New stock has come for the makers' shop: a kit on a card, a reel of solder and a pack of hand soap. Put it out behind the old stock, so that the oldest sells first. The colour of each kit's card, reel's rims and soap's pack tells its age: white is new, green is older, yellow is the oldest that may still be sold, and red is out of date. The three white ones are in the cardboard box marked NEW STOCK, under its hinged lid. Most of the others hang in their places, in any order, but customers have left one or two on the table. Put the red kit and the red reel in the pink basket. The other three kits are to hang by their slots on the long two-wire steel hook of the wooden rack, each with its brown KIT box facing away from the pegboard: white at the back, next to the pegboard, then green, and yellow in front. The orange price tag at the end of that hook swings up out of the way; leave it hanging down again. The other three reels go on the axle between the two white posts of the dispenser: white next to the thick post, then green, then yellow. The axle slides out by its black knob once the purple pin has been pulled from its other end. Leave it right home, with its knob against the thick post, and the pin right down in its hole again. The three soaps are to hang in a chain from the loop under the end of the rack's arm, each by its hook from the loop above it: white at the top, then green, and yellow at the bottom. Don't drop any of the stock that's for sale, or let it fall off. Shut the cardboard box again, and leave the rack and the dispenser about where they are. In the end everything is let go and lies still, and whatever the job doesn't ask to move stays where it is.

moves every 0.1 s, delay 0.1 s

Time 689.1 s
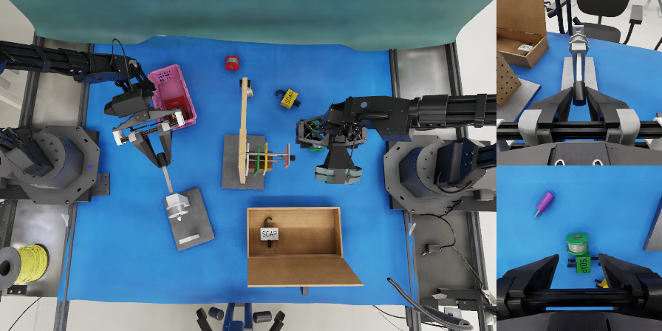C579 R544676296497600501400497503060 L450663279528535411405499469018

R501499500499499496500
R500500501500499497500
R498500501
R498502501
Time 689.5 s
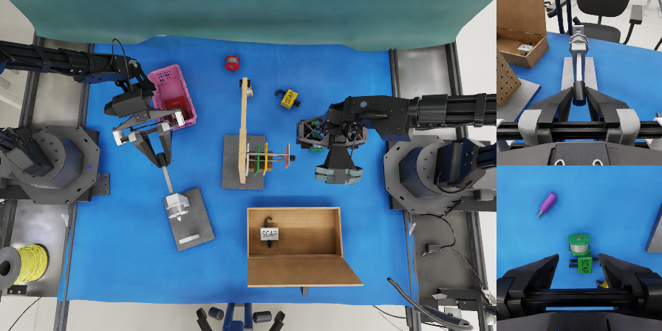C579 R544676295499600500400499503060 L450663279528535411405499469018

R498502501
R498502501
R498502501
R498502501
R498502501
R498502500
R498502500
R499502501
R498502501
R499502501
R498502501
R498502501
R498502501
R499502501
R499502501
R498502500
R498502501
R498502501
R498502501
R498502501
R498502501
R498502501
R499509501499499498500
R500518501498500497500
R502523502498500496500
R504524502498500496500
